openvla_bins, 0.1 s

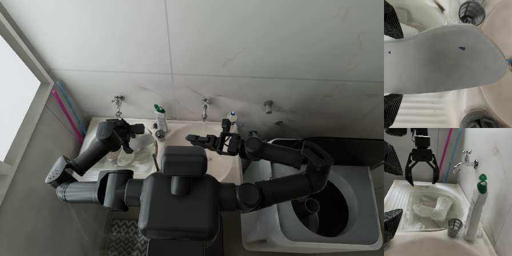R -18 67 1183, -83 -4 55, 48 44 76, 53. L -339 101 1339, 15 47 87, 0 88 -48, 78. Camera 1363, 1 -49 -87

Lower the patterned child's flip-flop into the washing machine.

128 128 128 128 128 128 141 147 123 124 133 137 136 100
